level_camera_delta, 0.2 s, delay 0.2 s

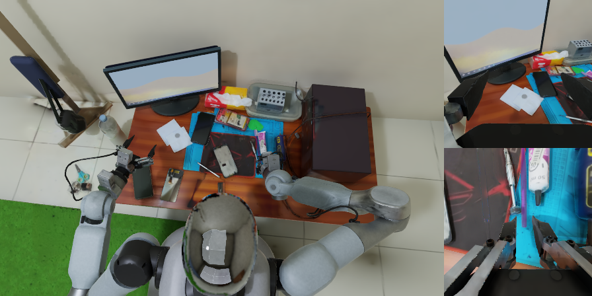R 207 1273 417, -6 85 53, 99 0 11, 20. L -277 1031 428, 36 27 89, 93 0 -38, 92. Camera 1308, 2 93 36, 100 -2 0

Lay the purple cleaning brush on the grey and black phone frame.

R500520499500500500498
